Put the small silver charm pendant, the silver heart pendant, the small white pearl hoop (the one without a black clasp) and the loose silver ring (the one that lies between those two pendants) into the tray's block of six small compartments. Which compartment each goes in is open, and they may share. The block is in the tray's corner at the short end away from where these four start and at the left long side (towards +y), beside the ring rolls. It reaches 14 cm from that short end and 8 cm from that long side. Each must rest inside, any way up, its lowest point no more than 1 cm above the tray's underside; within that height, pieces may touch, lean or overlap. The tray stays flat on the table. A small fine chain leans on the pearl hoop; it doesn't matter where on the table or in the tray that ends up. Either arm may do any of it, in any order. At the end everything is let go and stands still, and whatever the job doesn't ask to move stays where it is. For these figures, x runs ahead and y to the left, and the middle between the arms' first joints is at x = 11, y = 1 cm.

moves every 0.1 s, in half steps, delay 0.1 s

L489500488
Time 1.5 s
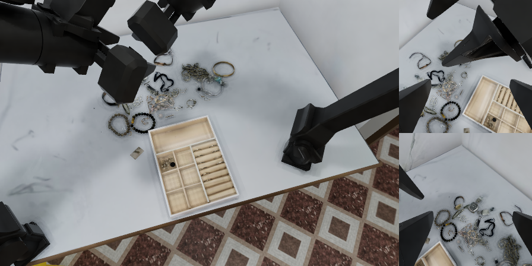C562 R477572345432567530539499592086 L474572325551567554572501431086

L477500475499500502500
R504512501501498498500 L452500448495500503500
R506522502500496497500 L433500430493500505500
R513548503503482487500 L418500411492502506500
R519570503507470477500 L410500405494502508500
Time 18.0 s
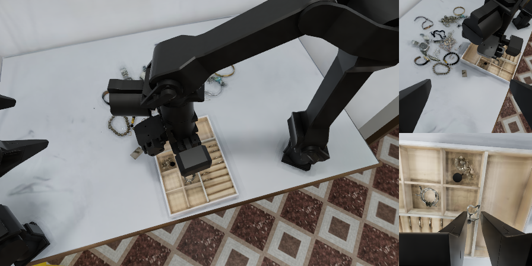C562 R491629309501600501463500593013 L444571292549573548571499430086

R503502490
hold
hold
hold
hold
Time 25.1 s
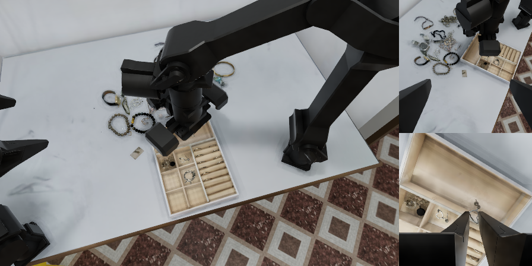C562 R493629314501600500571499570009 L444571292549573548571499430086

R462502384499526502500
R474502420498518499500
R483500446500512500500
R493500478
R498500493
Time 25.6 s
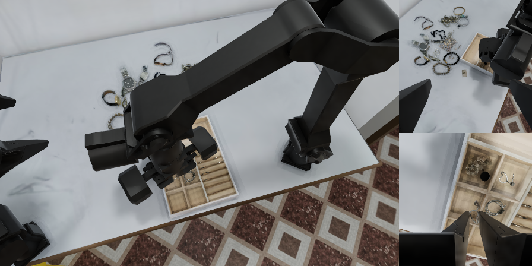C562 R486629291501600501582499557009 L444571292549573548571499430086

hold
hold
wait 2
R498506499
R498512496
R500522497
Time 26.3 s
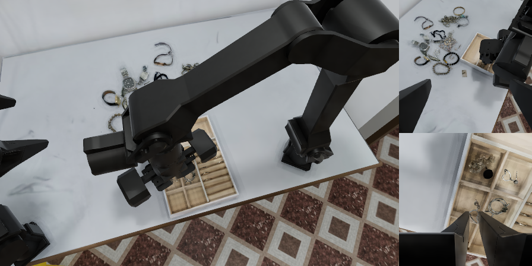C562 R486630291501600501582499557009 L444571292549573548571499430086

R501530498
R502530501
R502526501
R500516500498502499507
R500510500498502499507
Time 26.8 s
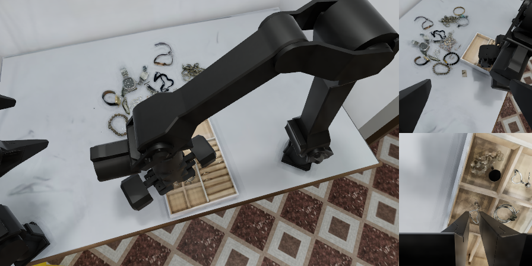C562 R486636291501600501582499557009 L444571292549573548571499430086

R500504500500500500505
hold
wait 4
R503492500
R502484501
R500470500
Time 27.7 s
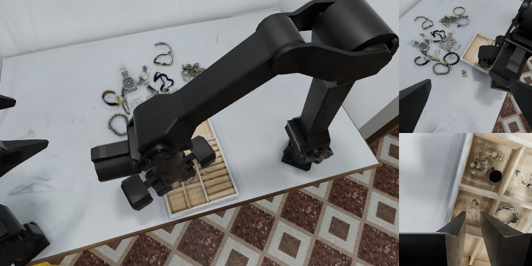C562 R486636291501600501582499557015 L444571292549573548571499430086

R498460499
R495464515500502500500
R490472531500506500500
R480486570500510500505
R474494596499514502505
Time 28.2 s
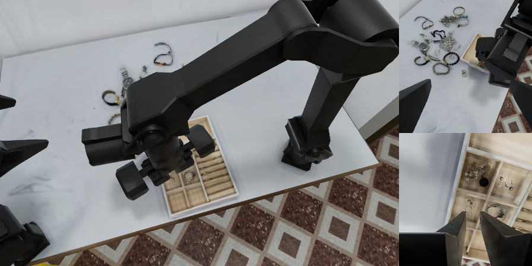C562 R485629296502600500584498554016 L444571292549573548571499430086

R468498627502518501500
R464498640502520501500
R461500648502522501500
R461502648500522500500
R466506632500518500500
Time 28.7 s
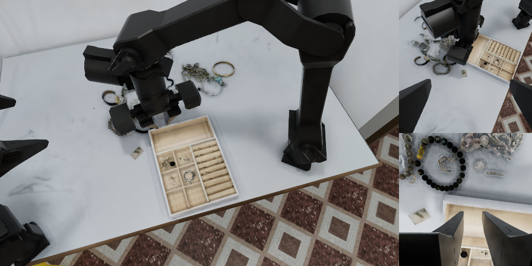C562 R475630332501600500593499538020 L444571292549573548571499430086

R471510617500516500500
R478508581502510501500
R484506552502508501500
R492502522
R498500509
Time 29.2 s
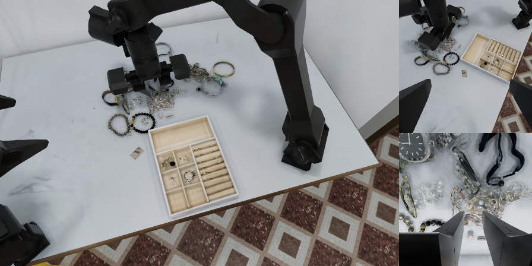C562 R471632349501600500596499529020 L444571292549573548571499430086

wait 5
R497504500
R499508502
R499516502
R499526502
R500526500
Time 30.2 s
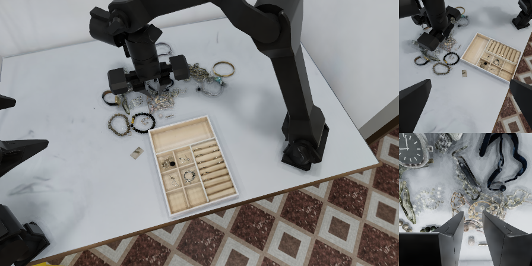C562 R470634350501600500596499529020 L444571292549573548571499430086

R501524498
R500514500
R500508500
hold
hold
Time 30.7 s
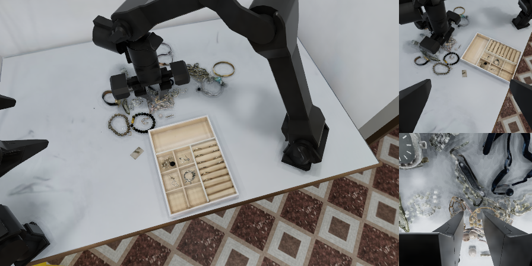C562 R470638350501600500596499529020 L444571292549573548571499430086

R501502498500498500489
R501502498500498500489
hold
hold
hold
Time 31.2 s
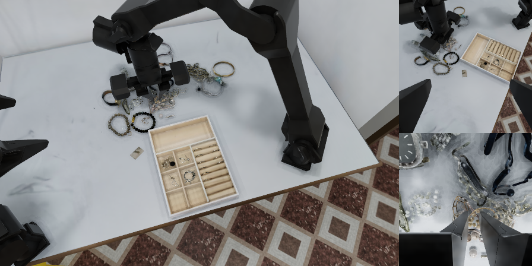C562 R470638350501600500595499530011 L444571292549573548571499430086

hold
R502490501
R502480501
R499466502
R497456500
R496460502
R497470500
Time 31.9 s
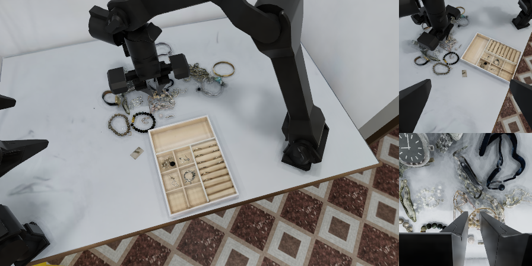C562 R470631350501600500595499530011 L444571292549573548571499430086

R498484499
R497492500
hold
hold
hold
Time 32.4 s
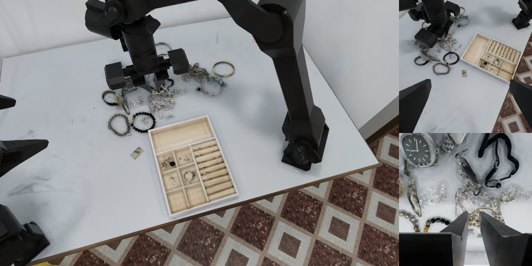C562 R470629350501600500595499530011 L444571292549573548571499430086

hold
R506500487500494500500
R511500472500488500500
R523502439500472500500
R532502417500460500500
R544504387500446500500
R551502370500438500500
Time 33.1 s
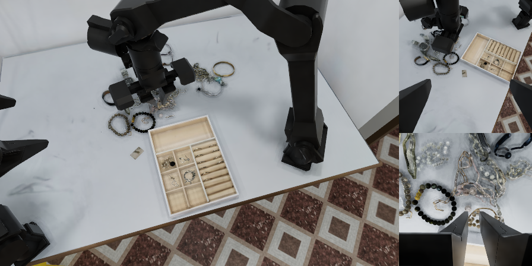C562 R475629337501600500587499550011 L444571292549573548571499430086

R555502355500432500500
R559502351500430500500
R558502355500432500500
R554502360500434500500
R546502381500444500500
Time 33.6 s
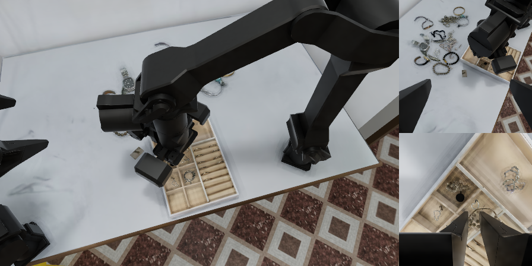C562 R491629298501600501539499592011 L444571292549573548571499430086

R541502396500450500500
R529502432500466500500
R518502455500478500500
R507500480499492502500
R504500493
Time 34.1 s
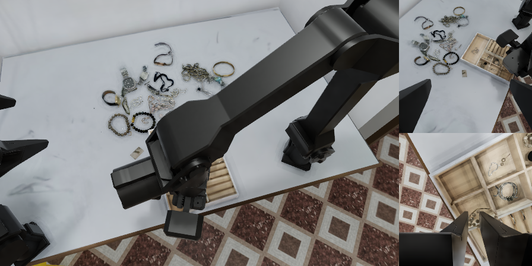C562 R497629282501600501513499599011 L444571292549573548571499430086

hold
hold
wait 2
R500504500
R501510498
R501520498
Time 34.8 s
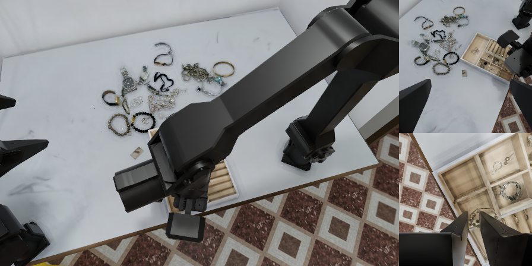C562 R497630282500600500513500599011 L444571292549573548571499430086

R501526498
R500524500
R502522501
R500514500501498498506
R500508500501500498506
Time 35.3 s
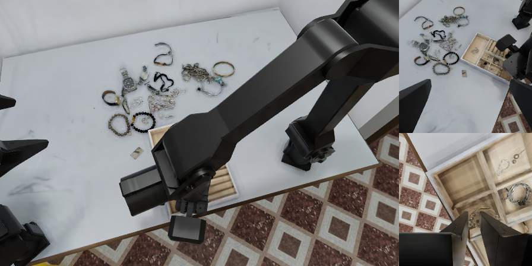C562 R497635282500600500513500599011 L444571292549573548571499430086

R498502499500500500505
hold
hold
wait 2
R500480500
R502460501
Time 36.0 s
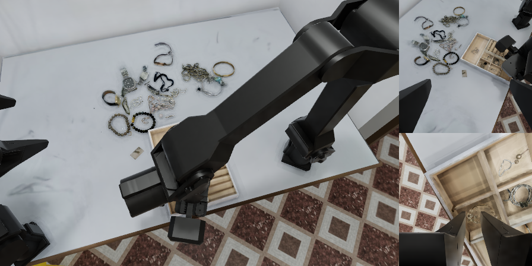C562 R497635282500600500513500599016 L444571292549573548571499430086

R498428499
R498410499
R500420500
R502440501
R500470500
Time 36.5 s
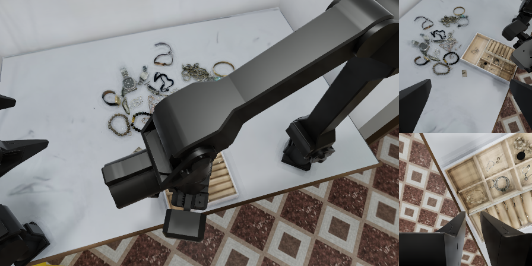C562 R497618282501600501513499599016 L444571292549573548571499430086

R498488499
hold
hold
hold
hold
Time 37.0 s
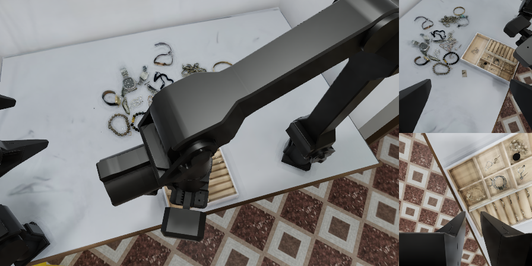C562 R497616282501600501513499599016 L444571292549573548571499430086

hold
hold
hold
hold
hold
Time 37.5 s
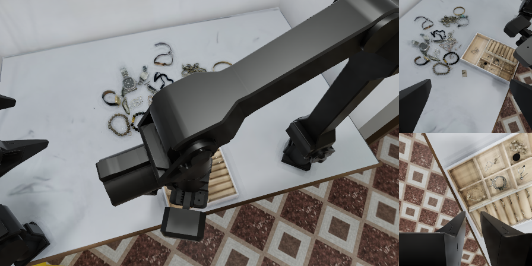C562 R497616282501600500513499599016 L444571292549573548571499430086

hold
hold
hold
hold
hold
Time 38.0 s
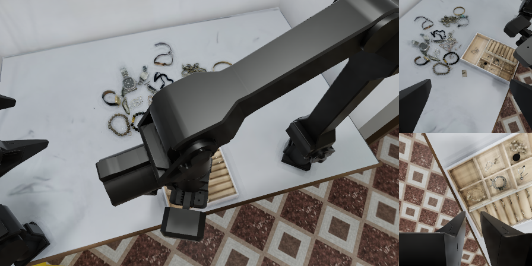C562 R497616282501600500513499599016 L444571292549573548571499430086

done
